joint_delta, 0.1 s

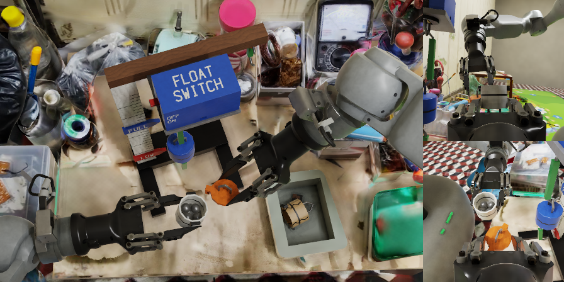R joints 4 39 -53 89 34 -12 -68, 384 -68 236, -28 67 -69, 96 24 -15, 45. L joints 60 -52 0 -87 -37 -17 60, 345 -7 239, 13 -99 3, -99 -13 9, 46. Camera 121 -30 1148, 36 -2 -93, -4 -100 0

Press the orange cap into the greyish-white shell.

R505460521558539430533455 L500500500500499500500455
